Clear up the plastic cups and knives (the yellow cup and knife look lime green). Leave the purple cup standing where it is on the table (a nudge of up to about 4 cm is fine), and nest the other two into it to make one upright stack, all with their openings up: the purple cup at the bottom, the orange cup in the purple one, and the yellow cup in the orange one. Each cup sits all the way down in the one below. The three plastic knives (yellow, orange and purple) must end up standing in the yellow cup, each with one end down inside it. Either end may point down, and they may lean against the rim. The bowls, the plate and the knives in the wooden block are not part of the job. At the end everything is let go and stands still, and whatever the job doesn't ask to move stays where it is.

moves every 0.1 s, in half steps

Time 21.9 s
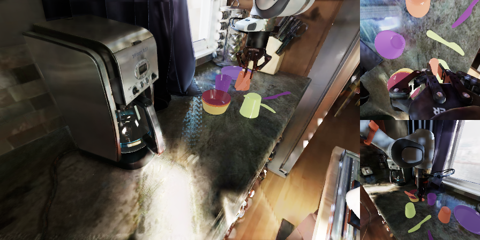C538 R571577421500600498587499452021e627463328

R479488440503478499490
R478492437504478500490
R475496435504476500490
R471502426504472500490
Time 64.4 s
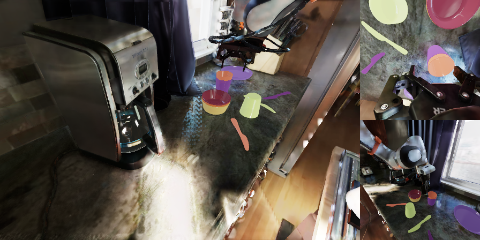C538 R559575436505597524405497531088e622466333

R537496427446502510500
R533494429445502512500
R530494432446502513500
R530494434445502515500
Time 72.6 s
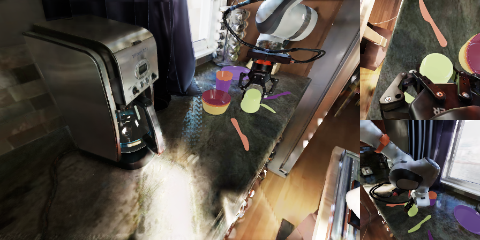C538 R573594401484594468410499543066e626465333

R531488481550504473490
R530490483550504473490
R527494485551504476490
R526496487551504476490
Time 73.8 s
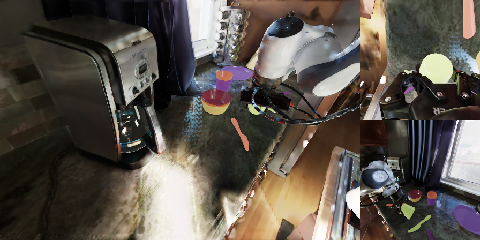C538 R578599397520588542409500542066e627461314

R516498516552506477490
R514500520553506475490
R509504521546506480490
R502506524537504484490
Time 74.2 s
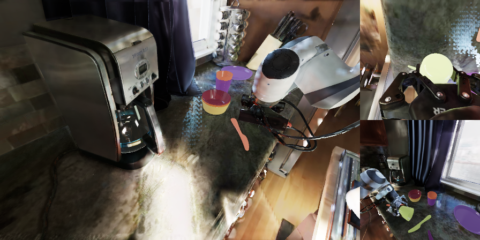C538 R580600396529575560410501543066e624462315

R497504526526504492490
R493502528516504496490
R491502527511504497490
R492498526510504499490
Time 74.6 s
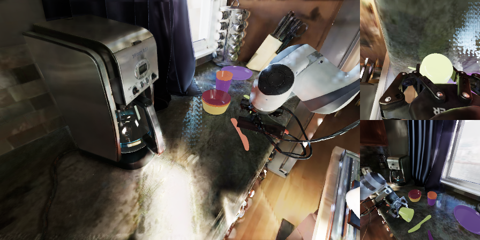C538 R581603397532570564410501543066e622463321

R493496524510504499490
R493494524508502498490
R493492521508502498490
R494492519508502498490
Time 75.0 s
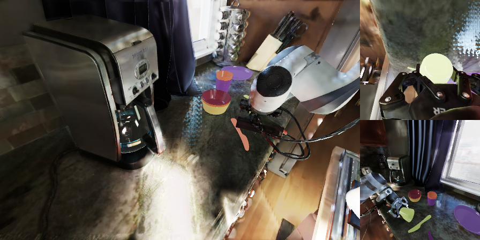C538 R580603397532569565410501544066e621463322

R494492519507502499490
R494492519507502499490
R495492518507502499490
R495492518507502499490
R495492518507502499490
R495492518505502499490
R495492518505502499490
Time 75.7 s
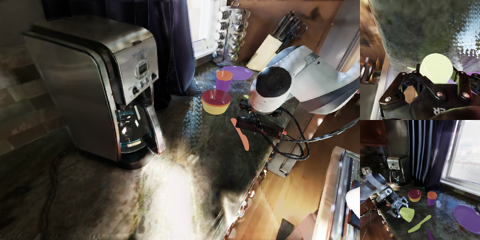C538 R580603398532569565410501544066e621463322

R495492518505502499490
R496492516505502499490
R497492514505502499490
R497492514
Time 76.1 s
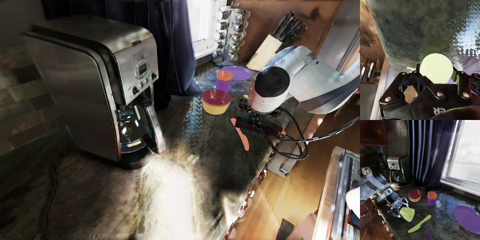C538 R580603398532568565410501544066e621463323

R497492514
R497492514
R497492514
R498492512
R498494508
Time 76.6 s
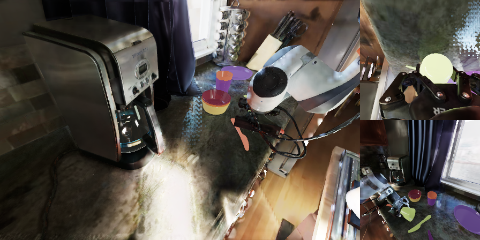C538 R580603399533567566410500545066e621464324

R500496504
hold
hold
hold
R500498500500500500523
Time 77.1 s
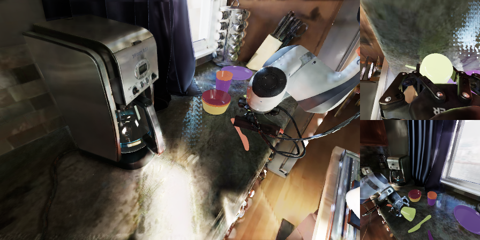C538 R580602400533567566411500545066e621464324

R500498500500500500523
R500498500500500500523
R500498500500500500516
R501498498500500500507
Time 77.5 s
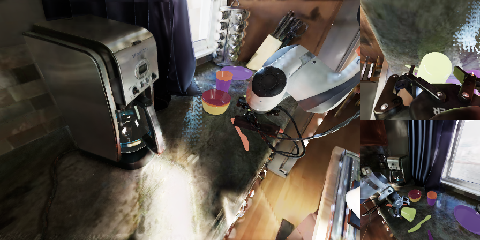C538 R579602400533567566411500545089e621464324

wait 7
R503492499
R503486499
R503474499497500501500
R503464499495500501500
R502464497482498508500
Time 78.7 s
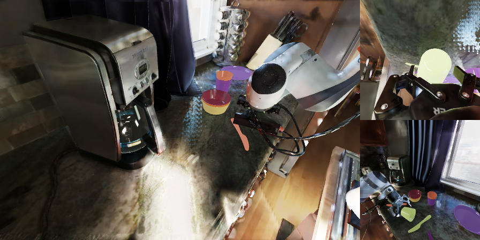C538 R579600400534568565411500546088e622463321

R500470496468496516500
R504474500459496523500
R511476504456496525500
R510478506456496525500
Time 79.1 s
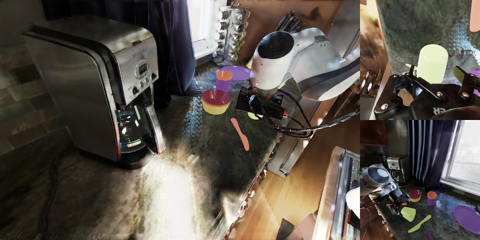C538 R579597400528582550412501547088e626461315

R507480504455494527500
R503482502455494527500
R502482501455494527500
R499482502456494528500
